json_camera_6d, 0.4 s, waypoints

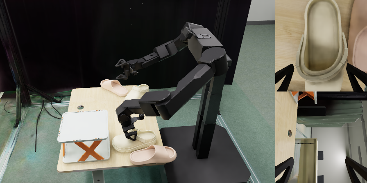R -146 -140 1829, -76 36 -54, 1 -83 -56, 99. L -33 242 1482, 31 73 61, 27 55 -79, 99. Camera 1122, 0 -83 -56
{"right": {"position": [-0.146, -0.140, 1.829], "rotation": [0.648, 0.435, -0.625, 0.009, -0.825, -0.565], "gripper": 0.099}, "left": {"position": [-0.033, 0.242, 1.482], "rotation": [0.914, -0.406, 0.024, 0.266, 0.552, -0.790], "gripper": 0.099}}

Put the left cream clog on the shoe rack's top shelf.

{"right": {"position": [-0.146, -0.140, 1.829], "rotation": [0.648, 0.435, -0.625, 0.010, -0.825, -0.565], "gripper": 0.100}, "left": {"position": [-0.024, 0.252, 1.490], "rotation": [0.909, -0.417, 0.018, 0.266, 0.545, -0.795], "gripper": 0.100}}
